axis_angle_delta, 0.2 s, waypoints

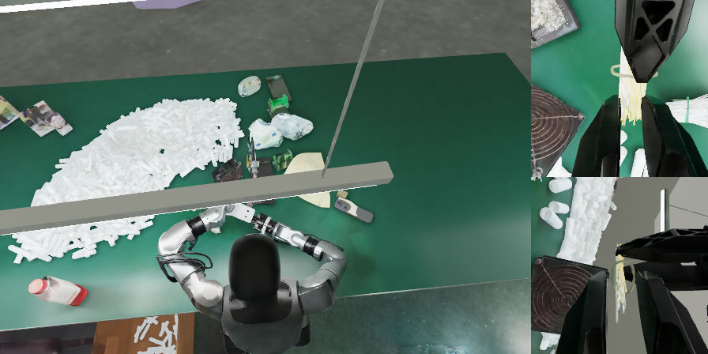R 311 64 109, 46 89 -2, -20 12 97, 16. L 324 93 117, 23 -11 -97, -87 42 -26, 12. Camera -86 -12 1072, 50 -2 -87, -5 -100 -1

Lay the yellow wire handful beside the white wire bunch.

right position: 0.3 0.4 0.0; rotation: -0.60 -0.79 -0.09 0.7; gripper: 1.5
left position: 0.0 0.0 0.0; gripper: 0.7
